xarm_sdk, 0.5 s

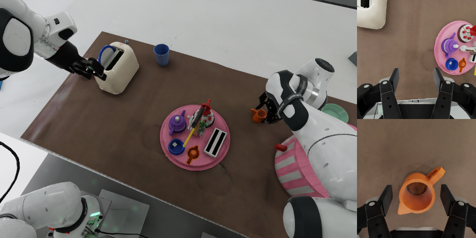R 670 -209 50, -12 21 -97, 87 48 0, 71. L 428 398 346, 25 -22 -94, 7 -97 25, 61. Camera 151 -4 859, 40 16 -90, 36 -93 -1
right.set_servo_cartesian([670.3, -208.6, 49.6, -180.0, -14.2, 119.0])
right.set_gripper_position(685)
left.set_servo_cartesian([428.2, 398.2, 345.9, 165.4, -13.0, 7.5])
left.set_gripper_position(592)

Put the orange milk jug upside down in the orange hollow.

right.set_servo_cartesian([670.7, -209.8, 48.8, -180.0, -14.4, 118.9])
right.set_gripper_position(684)
left.set_servo_cartesian([428.3, 398.3, 345.9, 165.3, -13.0, 7.6])
left.set_gripper_position(588)
